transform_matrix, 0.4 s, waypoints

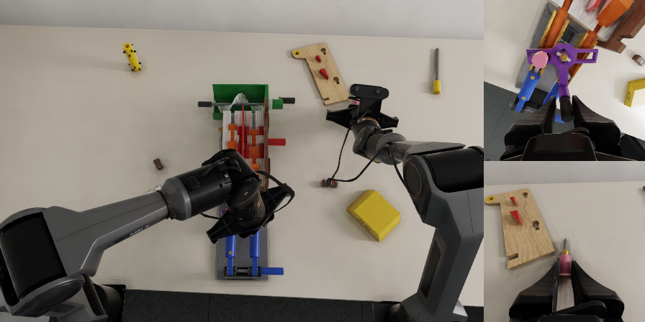R 490 -245 16, 76 -8 -64, -10 -99 0, 14. L 157 -1 132, -8 -17 -98, 55 -83 10, 21. Camera -3 12 840, 38 3 -93, 5 -100 -1
right matrix: 0.639 -0.103 0.762 0.490 -0.064 -0.995 -0.081 -0.245 0.767 0.003 -0.642 0.016; gripper: 0.014
left matrix: 0.829 0.553 -0.081 0.157 0.535 -0.828 -0.171 -0.001 -0.161 0.098 -0.982 0.132; gripper: 0.021

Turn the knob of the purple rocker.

right matrix: 0.637 -0.103 0.764 0.490 -0.064 -0.995 -0.081 -0.245 0.768 0.003 -0.641 0.016; gripper: 0.002
left matrix: 0.879 0.472 -0.061 0.154 0.463 -0.878 -0.122 0.007 -0.111 0.079 -0.991 0.136; gripper: 0.020
